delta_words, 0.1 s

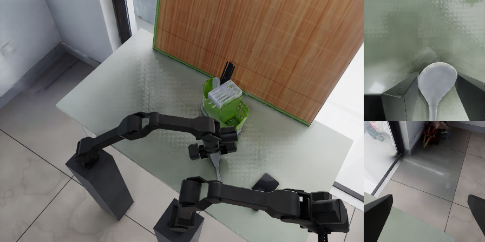R 443 932 182, 73 67 -13, -18 0 -98, 86. L 136 1159 531, 20 98 2, 97 -21 12, 34. Camera 1183, 0 86 52, 100 0 0

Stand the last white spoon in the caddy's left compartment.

R open 1 L left 4 up 9 tipaway 0 close 34
